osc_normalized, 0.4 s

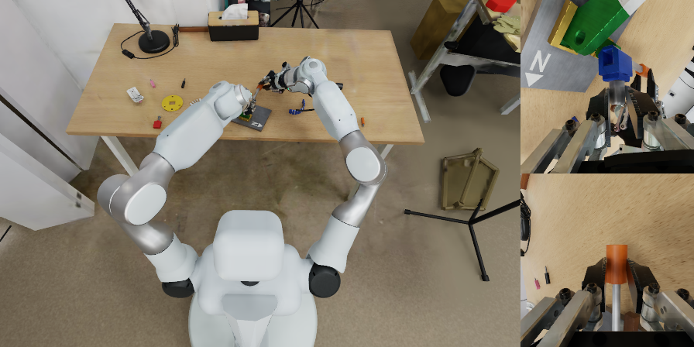R 733 -30 45, 51 55 -66, -26 -63 -73, 20. L 603 3 91, 66 -24 -71, 75 33 58, 15. Camera -131 -18 877, 48 -1 -88, 0 -100 1

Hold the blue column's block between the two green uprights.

[0.000, 0.000, 0.000, 0.000, 0.000, 0.000, 0.84, 0.005, 0.002, -0.031, 0.000, -0.003, 0.012, 1.00]
